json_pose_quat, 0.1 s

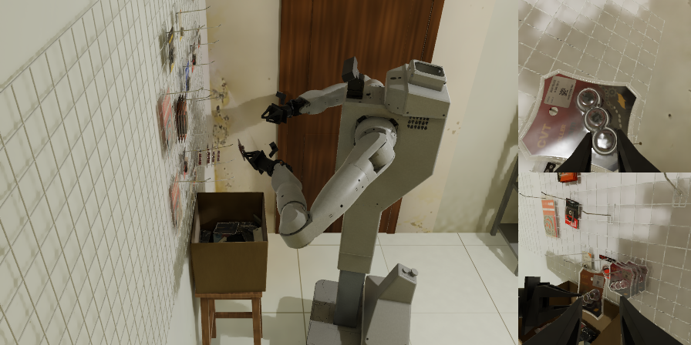R 478 -135 1345, 57 81 9, 82 -58 0, 31. L 527 28 1236, 86 -51 -2, -26 -39 -88, 20. Base. Camera 107 1746 2355, 17 -81 -56, -98 -21 0
{"right": {"position": [0.478, -0.135, 1.345], "rotation": [0.339, -0.599, -0.312, -0.655], "gripper": 0.031}, "left": {"position": [0.527, 0.028, 1.236], "rotation": [0.189, -0.492, 0.519, -0.673], "gripper": 0.020}, "base": [0.000, 0.000, 0.000]}

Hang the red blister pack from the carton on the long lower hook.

{"right": {"rotation": [0.339, -0.598, -0.313, -0.656], "gripper": 0.030}, "left": {"position": [0.531, 0.028, 1.236], "gripper": 0.014}}
